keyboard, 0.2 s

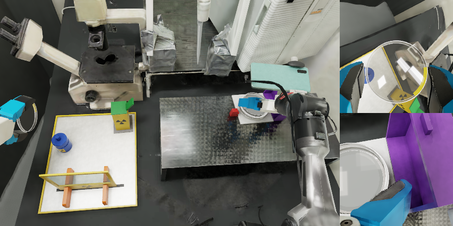R 338 666 434, 9 82 57, 99 0 -16, 107. L -395 630 351, -7 70 71, 30 -67 68, 97. Camera 856, 5 86 51, 100 -6 0

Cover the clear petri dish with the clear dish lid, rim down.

R> a7 r10 w2 j1 L> d22 r1 w4 e1 l5 x3
